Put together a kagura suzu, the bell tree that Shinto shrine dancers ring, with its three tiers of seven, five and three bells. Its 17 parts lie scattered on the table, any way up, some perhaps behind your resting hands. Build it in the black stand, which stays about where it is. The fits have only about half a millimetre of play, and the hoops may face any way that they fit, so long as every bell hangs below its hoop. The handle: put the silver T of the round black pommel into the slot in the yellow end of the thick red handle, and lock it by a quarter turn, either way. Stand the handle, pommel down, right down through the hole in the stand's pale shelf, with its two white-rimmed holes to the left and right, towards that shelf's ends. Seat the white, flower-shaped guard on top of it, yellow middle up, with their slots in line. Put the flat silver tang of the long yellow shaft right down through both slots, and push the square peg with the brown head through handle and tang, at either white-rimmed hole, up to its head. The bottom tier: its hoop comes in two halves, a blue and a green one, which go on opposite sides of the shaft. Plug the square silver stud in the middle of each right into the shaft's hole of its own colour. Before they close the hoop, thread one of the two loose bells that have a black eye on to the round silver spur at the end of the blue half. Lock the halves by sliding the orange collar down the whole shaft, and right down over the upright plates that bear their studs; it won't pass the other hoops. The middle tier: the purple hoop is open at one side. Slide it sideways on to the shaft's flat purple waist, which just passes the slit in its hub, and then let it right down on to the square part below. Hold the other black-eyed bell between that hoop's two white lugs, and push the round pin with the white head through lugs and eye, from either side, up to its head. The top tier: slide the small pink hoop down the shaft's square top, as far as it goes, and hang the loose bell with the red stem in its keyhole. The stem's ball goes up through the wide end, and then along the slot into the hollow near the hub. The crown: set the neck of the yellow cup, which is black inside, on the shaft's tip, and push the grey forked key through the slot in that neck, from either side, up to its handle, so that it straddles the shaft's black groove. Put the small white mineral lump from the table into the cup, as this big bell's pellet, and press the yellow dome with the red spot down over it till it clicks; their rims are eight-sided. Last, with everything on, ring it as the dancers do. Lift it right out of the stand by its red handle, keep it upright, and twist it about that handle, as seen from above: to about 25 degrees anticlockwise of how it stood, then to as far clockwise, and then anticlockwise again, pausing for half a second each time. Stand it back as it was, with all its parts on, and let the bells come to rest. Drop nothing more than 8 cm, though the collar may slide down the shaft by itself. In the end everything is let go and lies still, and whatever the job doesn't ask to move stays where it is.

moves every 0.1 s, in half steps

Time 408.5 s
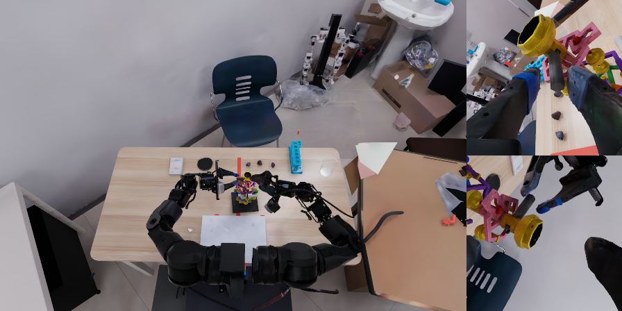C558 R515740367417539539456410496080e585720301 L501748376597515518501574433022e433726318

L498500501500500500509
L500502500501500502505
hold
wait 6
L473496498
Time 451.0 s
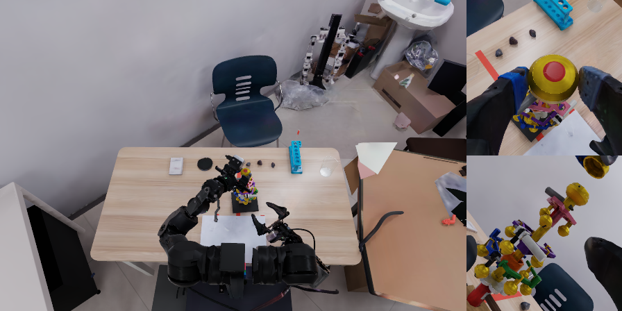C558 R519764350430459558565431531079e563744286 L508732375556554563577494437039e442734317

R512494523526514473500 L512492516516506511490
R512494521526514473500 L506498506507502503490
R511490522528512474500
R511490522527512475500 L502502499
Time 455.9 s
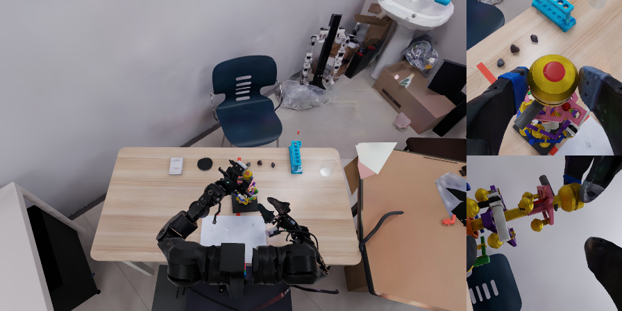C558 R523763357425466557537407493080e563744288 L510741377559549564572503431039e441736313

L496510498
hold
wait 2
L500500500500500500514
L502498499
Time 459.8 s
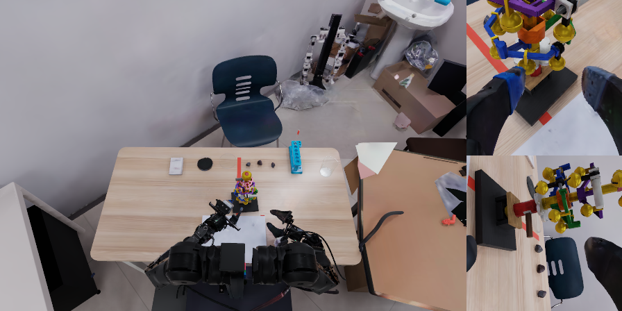C558 R531784347419509558510405530080e569741280 L500776359561534571575503434045e433740285

L498518504
L500516504
L499540510503500498500
L496560521505500497500
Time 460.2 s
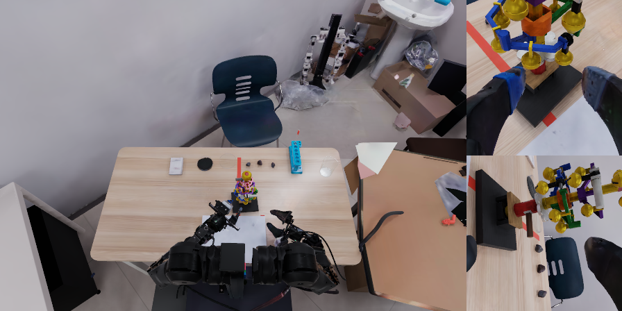C558 R531784347419509558510405530080e568741280 L499781361561532572576503435045e435741286

L495574519502500499500
L496544512
L499536510
L503534512501500497500
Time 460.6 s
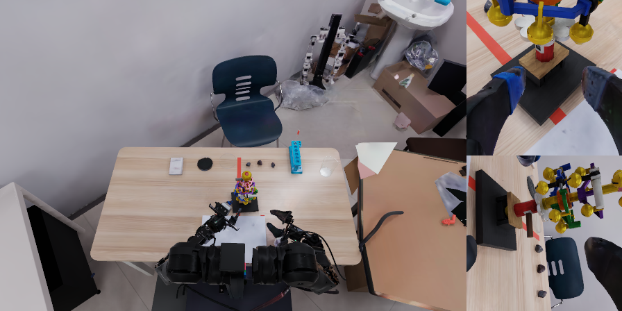C558 R531784347419509558510405530080e568741280 L499790364561530573576503435045e440744289

L501538513
Re491506496 L502530511
Re491506496 L502516508
R502498503 L506508506
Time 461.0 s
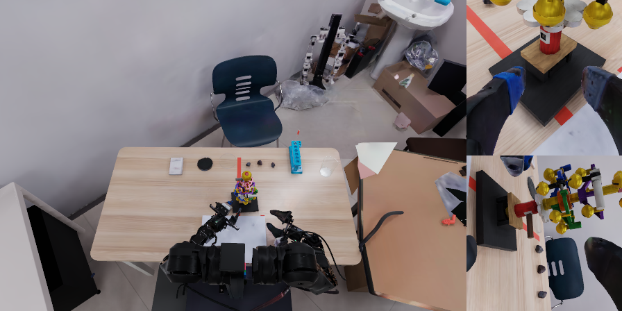C558 R531784347419509557510405530080e567741279 L499795366561530573576502436045e444745292

L510506508
L512504512
L512504512
L512504512
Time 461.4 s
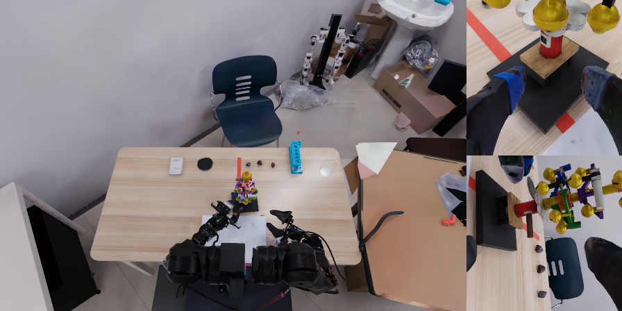C558 R531784347419509557510405530080e567741279 L500795367561530573577502436045e446745294

L512504512
L511504510
L508504505
L503502501
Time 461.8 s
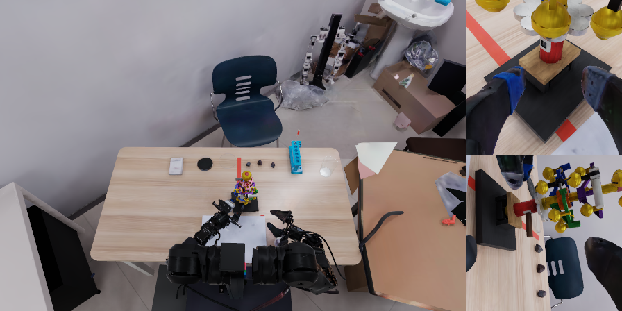C558 R531784347419509558510405530080e567742279 L502796369561530573577502436045e448746296

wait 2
L503500501
L504500502
hold
L504500502
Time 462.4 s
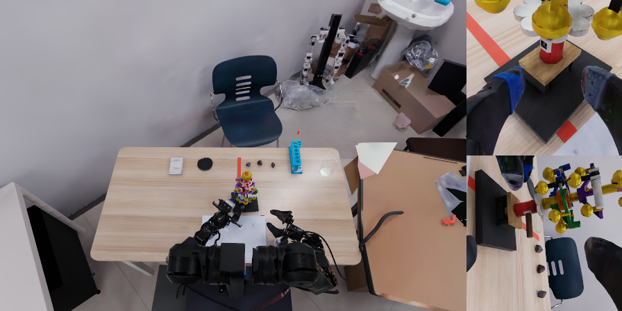C558 R531784347419509558510405530080e567742279 L502796369561530573576502435045e448746296

L508502505
L512504512
L515506517
L517508520
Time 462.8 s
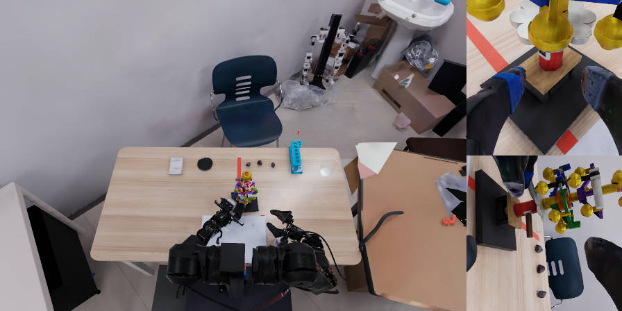C558 R531784347419509558510405530080e567742279 L504797372561530573576502435045e451746298

L510506513
L509506511
L509508511
L513504513
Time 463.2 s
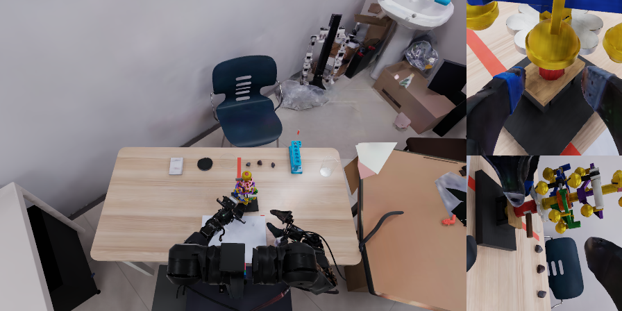C558 R531784347419509558510405530080e567742279 L506798374561530573576502435045e454746301

L507502508
L504504507
L507506508
L512504512
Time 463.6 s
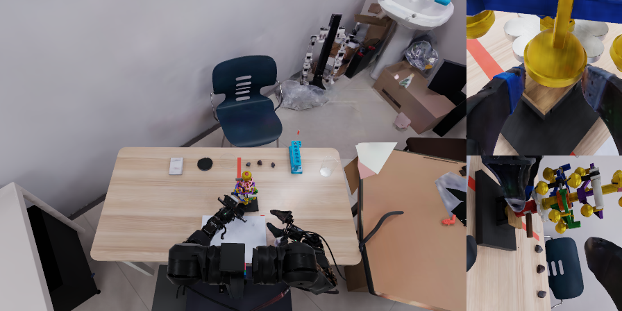C558 R531784347419509558510405530080e567742279 L508799376561530573576502435045e456746303

L511504510
L503504505501500502460
L500502500501500502460
L500502500498500501470
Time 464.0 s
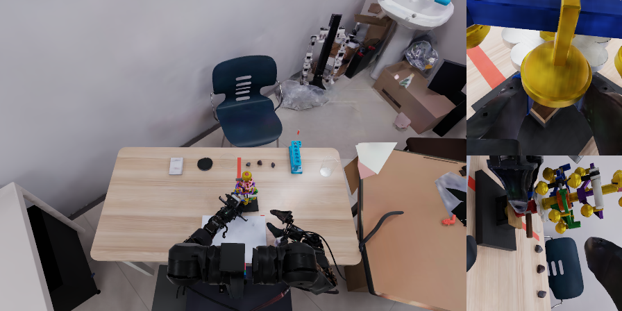C558 R531784347419509558510405530080e567742279 L508799377561530573576503435022e458745305

L500502500498500501479
L500502500500500500479
L500502500500500500479
hold
hold
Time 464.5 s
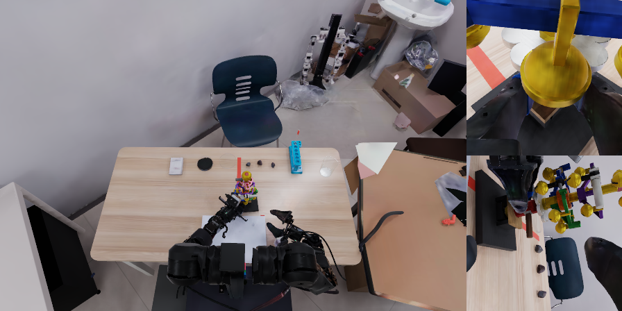C558 R531784347419509558510405530080e567742279 L508799377561530573576503435022e458745305

hold
L502496503499500498490
L501494506
L502494508498500497490
L501494506498498497490
L505492504
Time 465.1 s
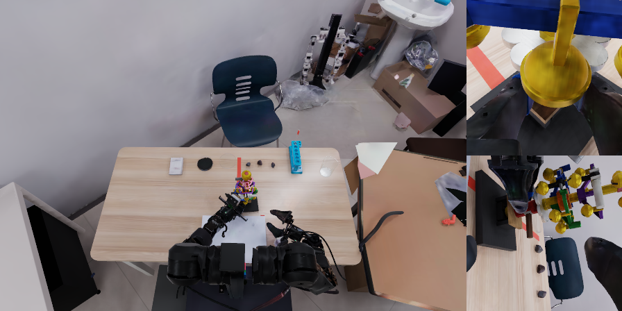C558 R531784347419509558510405530080e567742279 L509799377562530573576502435022e458745305

L501492502
L501488502
L502484503
L503476505
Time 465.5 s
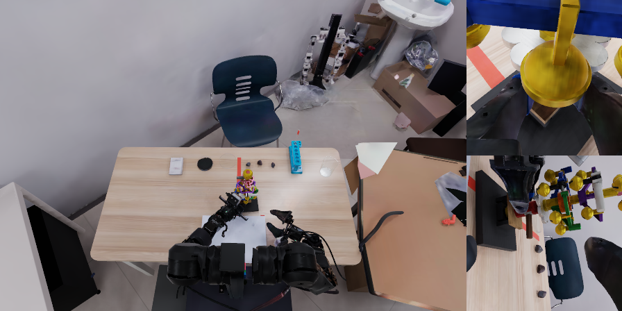C558 R531784347419509558510405530080e567742279 L509799377561533572576502435022e457745304

L503468505503498493490
L505460504505500492490
L505454509507500491490
L507448515508498490490
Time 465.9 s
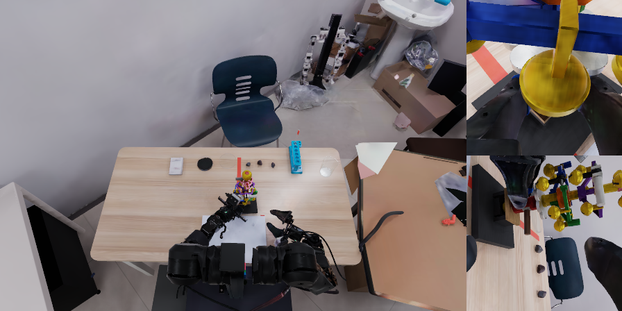C558 R531784347419509558510405530080e567742279 L507799375560538570575501434022e454746302

L510440517512498488490
L512432521513498487490
L513428522514498485490
L514432524516498484490
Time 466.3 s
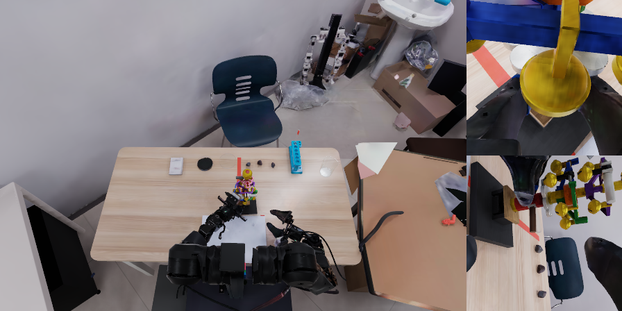C558 R531784347419509558510405530080e567742279 L507795374560538570575501434022e451746300

L513446522513498487490
L509460518512498488490
L509460518510498489490
L509460518512498488490
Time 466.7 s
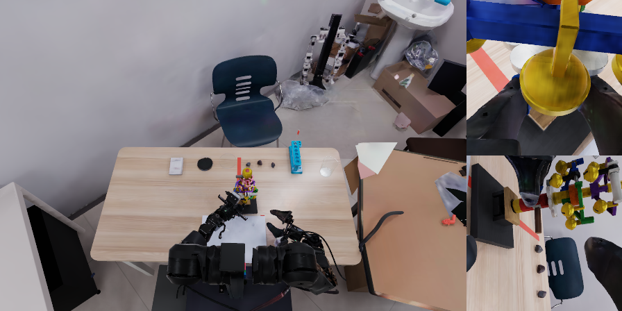C558 R531784347419509558510405530080e567742279 L508794375561537570575501434022e451745300

L509462518512498488490
L509466515509498492490
L506480510505498497490
L502492503
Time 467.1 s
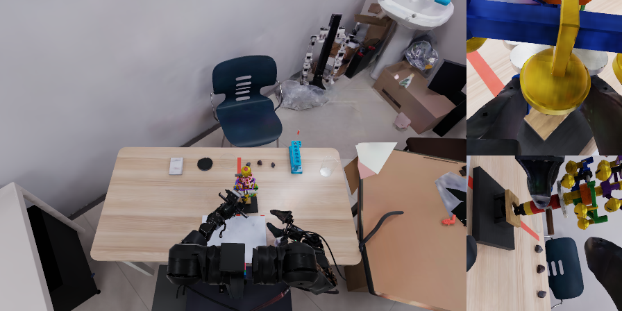C558 R531784347419509558510405530080e567742279 L509790377561532572576501435022e451745301

L501496502
L501496502
Le495496508
L496506498
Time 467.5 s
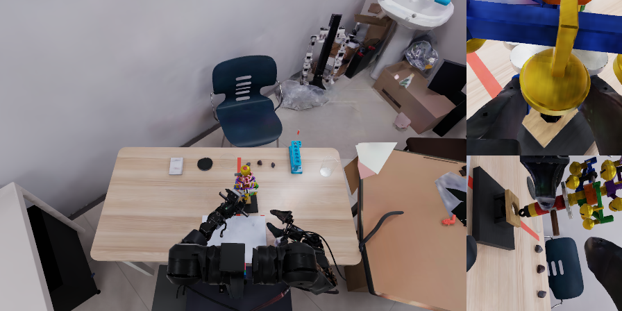C558 R531784347419509558510405530080e567742279 L509788378561530573577500436022e451745301

L498508497
L498506497
L499504498
L499504498
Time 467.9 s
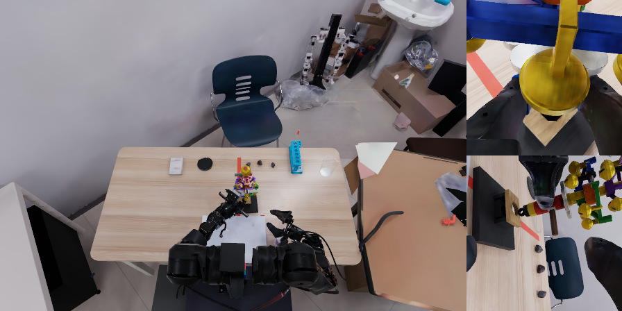C558 R531784347419509558510405530080e567742279 L509789377561530573576501435022e451745301

L499504498
L497504499
hold
hold
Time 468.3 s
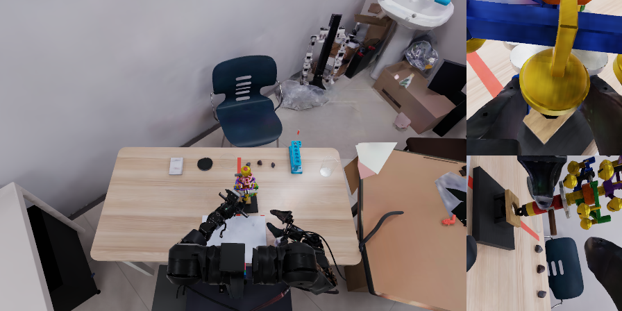C558 R531784347419509558510405530080e567742279 L509789377561531573576501435022e450745301

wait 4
L493496492
L487492487498502501490
L489486481
L488486479
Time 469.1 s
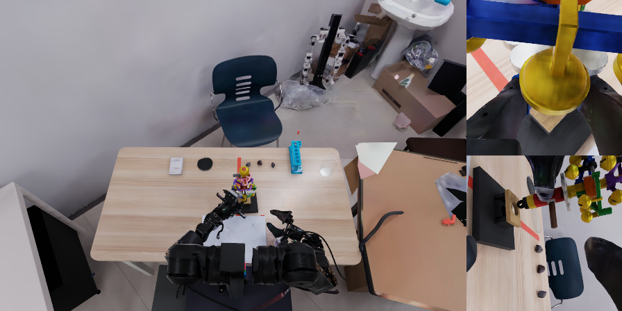C558 R531784347419509558510405530080e567742279 L506788375561532572576502435022e447744299

L490482480
L489480481497500499490
L496488489497492499490
L502492496501484497490
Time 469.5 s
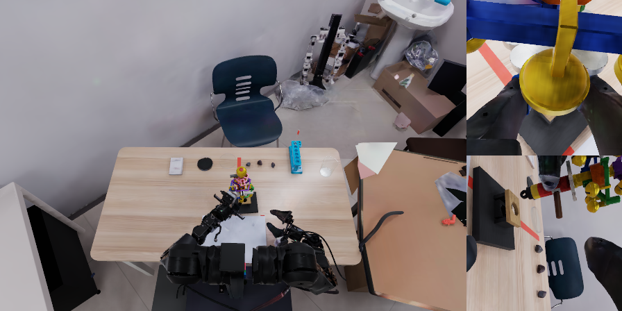C558 R531784347419509558510405530080e567742279 L504785374558533574579501438022e444744296

L508498493499472498490
L506500494499464498490
L508500493499462498490
L505500492500460500490
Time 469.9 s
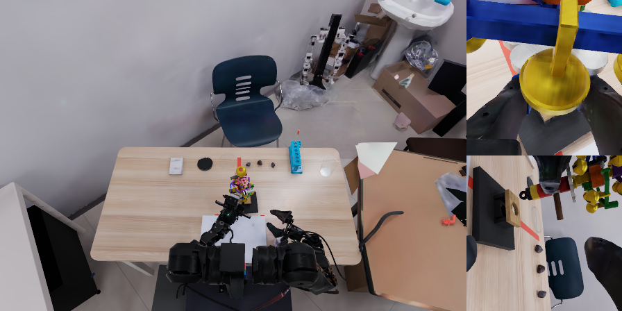C558 R531784347419509558510405530080e567742279 L504785374537533587592501461022e450747292

L505498492500468500490
L506498494502476499490
L505498497503488501490
L504500495
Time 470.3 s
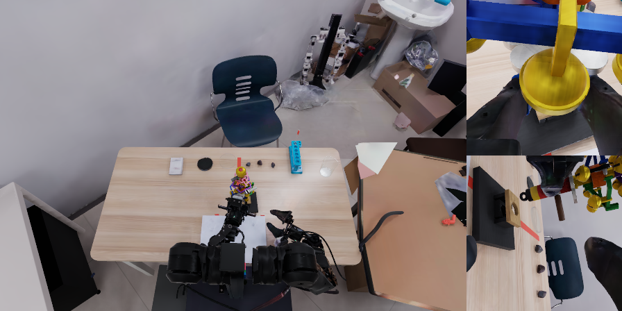C558 R531784347419509558510405530080e567742279 L505785373524533591597499475022e456749289

L501500495
L502498496
L502498496
L502498496
hold
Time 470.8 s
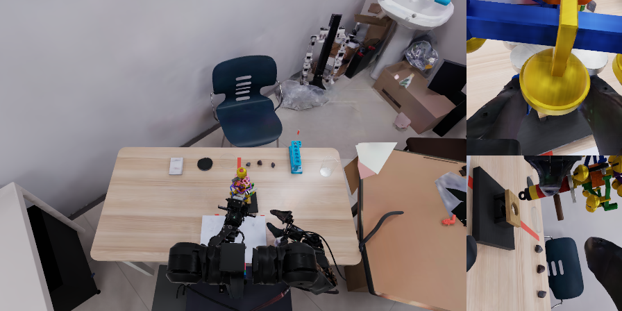C558 R531784347419509558510405530080e567742279 L505785373524533591597501475022e456749289

hold
hold
L501496502500506500490
L502494503500512500490
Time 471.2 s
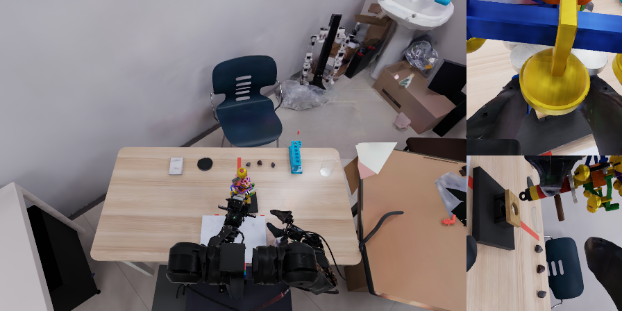C558 R531784347419509558510405530080e567742279 L505785373526532591596500472022e455748289

L502496503500522500490
L500496504500530500490
L499498503500536500490
L498498504500538500490
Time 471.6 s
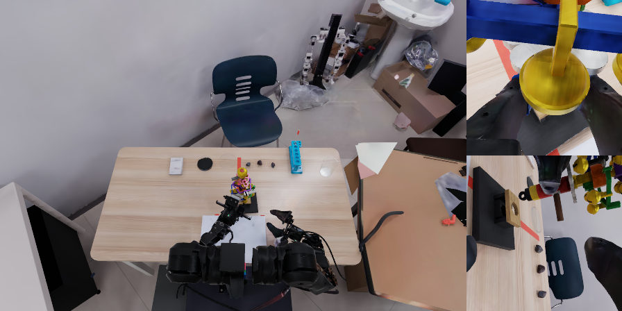C558 R531784347419509558510405530080e567742279 L505785372545533583588500452022e449747292

L498498504500538500490
L496500505500538500490
L494502506500538500490
L492502507498538501490
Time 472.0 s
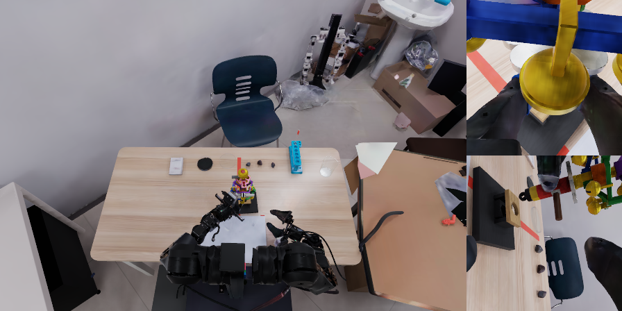C558 R531784347419509558510405530080e567742279 L505785372567532566570502428022e443743298

L492498507498538501490
L495496508499536498490
L493498509499534498490
L492500510497530499490
